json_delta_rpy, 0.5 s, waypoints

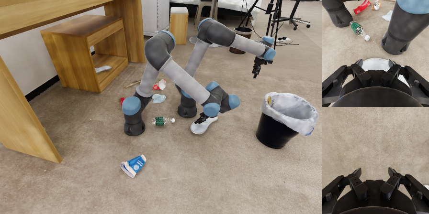R 0 -832 182, 1 3 -100, -75 67 2, 85. L -171 -187 86, 54 32 -78, 51 -86 -1, 85. Camera -853 399 885, 71 -32 -63, -41 -91 0

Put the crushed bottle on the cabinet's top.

{"right": {"position": {"x": -0.2, "y": -0.1, "z": 0.0}, "rotation": {"roll": -0.2, "pitch": 0.1, "yaw": 0.6}}, "left": {"position": {"x": 50.1, "y": 132.1, "z": 9.2}, "rotation": {"roll": 1.5, "pitch": 1.9, "yaw": 23.9}}}
